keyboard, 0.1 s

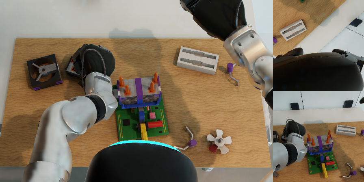R 124 607 415, -21 89 41, -74 -42 52, 56, tips -32 49 137, -33 114 128, -56 40 57. L -131 836 404, -48 86 16, 29 -2 96, 65, tips 9 46 133, 8 122 137, 43 42 57. Camera 859, -1 92 38, 100 1 0

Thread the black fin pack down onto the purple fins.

R> z6 L> x45 thumb -1 4 0 index -1 -4 0
